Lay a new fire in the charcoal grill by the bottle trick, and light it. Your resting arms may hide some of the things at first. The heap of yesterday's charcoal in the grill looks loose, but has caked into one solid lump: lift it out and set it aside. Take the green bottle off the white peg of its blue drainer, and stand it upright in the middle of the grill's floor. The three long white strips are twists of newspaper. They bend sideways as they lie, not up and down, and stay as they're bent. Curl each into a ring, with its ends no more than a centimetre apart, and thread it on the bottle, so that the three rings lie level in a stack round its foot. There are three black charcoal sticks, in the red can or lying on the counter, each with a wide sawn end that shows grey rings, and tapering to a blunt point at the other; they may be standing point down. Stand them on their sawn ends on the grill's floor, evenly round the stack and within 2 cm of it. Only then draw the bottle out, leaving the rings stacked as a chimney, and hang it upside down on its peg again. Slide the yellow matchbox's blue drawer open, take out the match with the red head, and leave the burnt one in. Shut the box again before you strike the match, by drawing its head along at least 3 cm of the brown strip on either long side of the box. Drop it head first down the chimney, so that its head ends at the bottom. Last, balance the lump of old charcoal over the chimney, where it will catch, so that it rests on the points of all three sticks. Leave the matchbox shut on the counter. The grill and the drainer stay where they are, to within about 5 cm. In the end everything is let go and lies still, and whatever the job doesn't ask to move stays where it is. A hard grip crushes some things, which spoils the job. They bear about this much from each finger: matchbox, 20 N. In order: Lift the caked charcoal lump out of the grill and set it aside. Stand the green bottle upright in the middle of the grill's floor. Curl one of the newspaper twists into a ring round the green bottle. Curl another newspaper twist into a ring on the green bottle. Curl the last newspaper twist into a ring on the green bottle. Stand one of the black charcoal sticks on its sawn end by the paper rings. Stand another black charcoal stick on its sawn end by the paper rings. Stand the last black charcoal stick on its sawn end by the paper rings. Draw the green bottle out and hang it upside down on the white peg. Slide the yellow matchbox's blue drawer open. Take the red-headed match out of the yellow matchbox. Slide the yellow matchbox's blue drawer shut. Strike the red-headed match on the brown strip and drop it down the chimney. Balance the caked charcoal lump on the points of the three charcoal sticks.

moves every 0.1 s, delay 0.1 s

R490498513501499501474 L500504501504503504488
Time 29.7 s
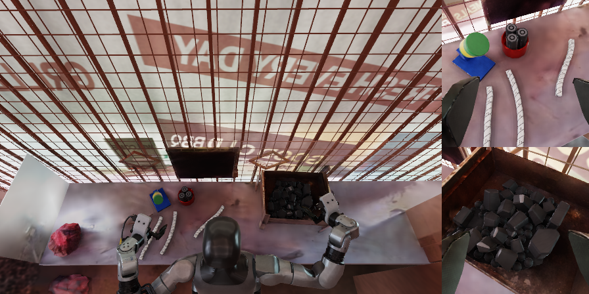C558 R586734327460559571589505546077e581725263 L433738310534560573591498459080e427726238

R480496525503499501474 L500508502508506507488
R474499535504500503485 L499513505511509512493
R475504538503501504500 L498516507511510514500
R485514538502508506500 L496519512511511518500
R495523536501514507500 L494521517511512521500
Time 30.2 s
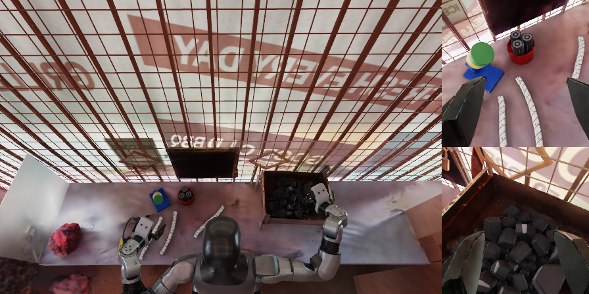C558 R578734343462551577591506541057e581728267 L431743313533553578584521450071e427733238

R509533517498522506500 L490524524510512523500
R518536500496525503500 L487525529508511525500
R522531480494525499500 L484526532504508525500
R523521472495524496500 L483526534502506525500
R520514466495520494500 L483524531500503522500
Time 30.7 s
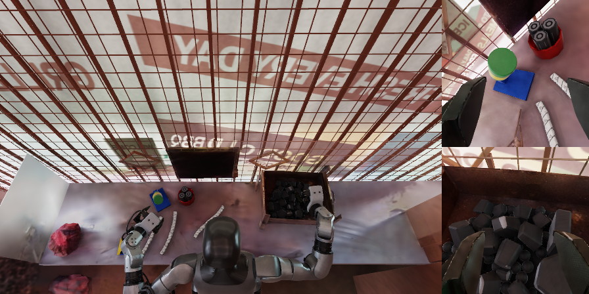C558 R585749340488556582599511508057e579736266 L426753324526556579565550443071e424736244

R517510465495517494500e496510477 L483522529499501521500
R514508467495514494500e496505476 L485518524498500518500
R511506470496511494500 L487516522498499516500
R504501483499506496500 L492510513499499510500
R501498493500502498500 L496504506500500505500
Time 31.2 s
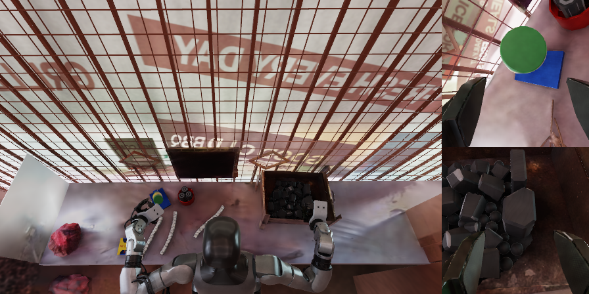C558 R592754326510563577599502485057e578741258 L419762334512564576551562440071e420734253

R499497500 L499499502
R499499501 L501496502
R498499501 L502496502
R498499501 L502496502
L502496502
